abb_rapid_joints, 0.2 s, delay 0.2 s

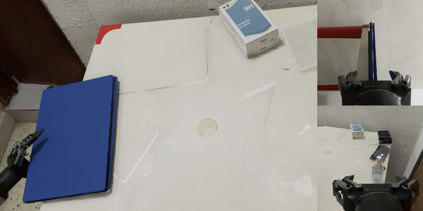R joints -120 72 70 136 20 -31 -37, 308 -331 163, 79 23 -56, 29 -96 2, 102. L joints 62 -35 23 -39 -128 30 73, 464 452 12, 85 -52 -1, 0 -3 100, 83. Camera 2 -204 862, 52 34 -78, 19 -94 -28
T_ROB_R: MoveAbsJ [-120.3,71.7,70.0,135.6,19.6,-31.2,-36.5], vmax, fine, tool0;
T_ROB_R: g_MoveTo 101.8;
T_ROB_L: MoveAbsJ [61.7,-35.3,23.2,-39.1,-127.6,29.8,73.0], vmax, fine, tool0;
T_ROB_L: g_MoveTo 83.3;

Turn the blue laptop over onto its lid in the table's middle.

T_ROB_L: MoveAbsJ [61.7,-35.3,23.2,-39.0,-127.6,30.4,73.1], vmax, fine, tool0;
T_ROB_L: g_MoveTo 79.6;
